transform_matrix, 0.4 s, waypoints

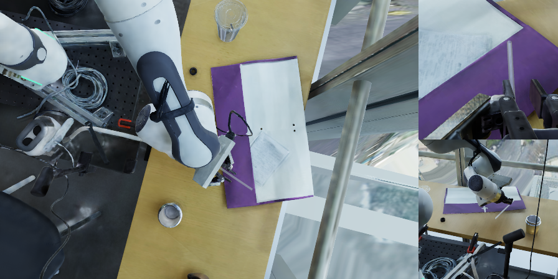R 651 -197 57, 72 -27 -64, -32 -95 4, 24. Camera 569 -139 867, -1 4 -100, 97 25 0
matrix: 0.615 -0.318 0.721 0.651 -0.178 -0.947 -0.266 -0.197 0.768 0.035 -0.639 0.057; gripper: 0.024

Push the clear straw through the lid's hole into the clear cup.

matrix: 0.599 -0.320 0.734 0.654 -0.207 -0.948 -0.244 -0.193 0.774 -0.006 -0.633 0.019
